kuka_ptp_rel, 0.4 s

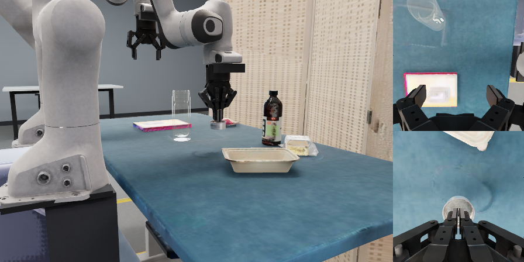R joints 7 1 10 -147 -1 148 63, 434 -120 117, 1 -1 -100, -100 -1 -1, 3. L joints -1 -40 1 -154 -1 113 44, 327 246 299, -2 -2 -100, -100 -2 2, 85. Camera -67 -983 258, 44 88 -19, 90 -44 0

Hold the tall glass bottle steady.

R: PTP_REL {A1 0.88, A2 -1.59, A3 -0.27, A4 0.57, A5 0.26, A6 -1.92, A7 0.31}
R: GRIP(0.2)
